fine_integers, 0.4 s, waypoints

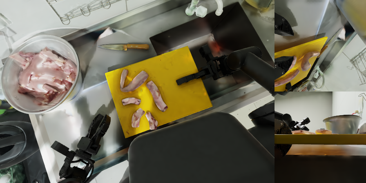R 229 -212 41, 6 100 -1, 0 -1 -100, 8. L 213 174 68, 65 -70 -30, -34 -62 70, 46. Camera 159 34 780, 14 -6 -99, -39 -92 0
22863,-21158,4061,-15803,448,-515,829,21285,17376,6804,20059,124,10023,4567

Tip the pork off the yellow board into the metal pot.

23759,-21427,5655,-15703,740,-620,0,21290,17373,6814,20068,113,10025,4424
